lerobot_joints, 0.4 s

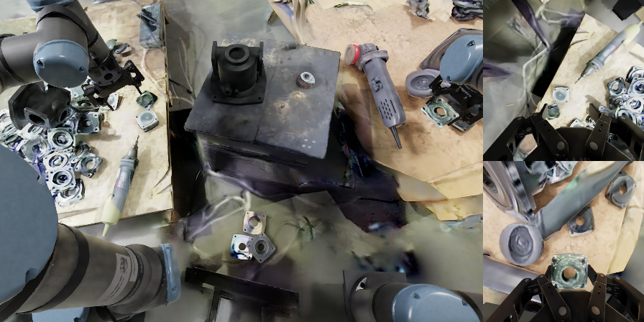R joints -95 -96 -109 -64 90 55, 488 -517 285, 0 0 -100, -87 -50 0, 76. L joints -72 -95 -111 -64 90 158, 505 365 283, 0 0 -100, -64 77 0, 88. Camera 72 -1 871, 40 4 -92, 4 -100 -2
{"right_j1.pos": -95.2, "right_j2.pos": -96.3, "right_j3.pos": -109.2, "right_j4.pos": -64.3, "right_j5.pos": 90.3, "right_j6.pos": 54.5, "right_grip.pos": 87, "left_j1.pos": -71.7, "left_j2.pos": -94.8, "left_j3.pos": -111.5, "left_j4.pos": -63.6, "left_j5.pos": 89.8, "left_j6.pos": 158.1, "left_grip.pos": 100}

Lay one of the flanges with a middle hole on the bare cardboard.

{"right_j1.pos": -95.3, "right_j2.pos": -98.7, "right_j3.pos": -112.2, "right_j4.pos": -59.1, "right_j5.pos": 90.3, "right_j6.pos": 54.4, "right_grip.pos": 58, "left_j1.pos": -71.7, "left_j2.pos": -94.8, "left_j3.pos": -111.5, "left_j4.pos": -63.6, "left_j5.pos": 89.8, "left_j6.pos": 158.1, "left_grip.pos": 100}
